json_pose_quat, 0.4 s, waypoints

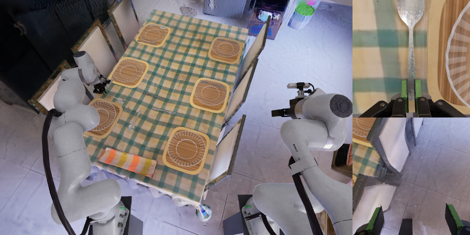R 350 -440 400, 48 0 -88, 3 -100 2, 88. L 753 529 44, -3 -12 -99, -93 38 -2, 11. Camera -150 35 1225, 51 0 -86, -1 -100 -1
{"right": {"position": [0.350, -0.440, 0.400], "rotation": [0.006, 0.969, 0.017, 0.245], "gripper": 0.088}, "left": {"position": [0.753, 0.529, 0.044], "rotation": [0.046, 0.556, -0.829, 0.041], "gripper": 0.011}}

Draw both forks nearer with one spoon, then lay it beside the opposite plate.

{"right": {"position": [0.349, -0.440, 0.400]}, "left": {"position": [0.757, 0.535, 0.020], "rotation": [0.038, 0.553, -0.832, 0.025], "gripper": 0.000}}
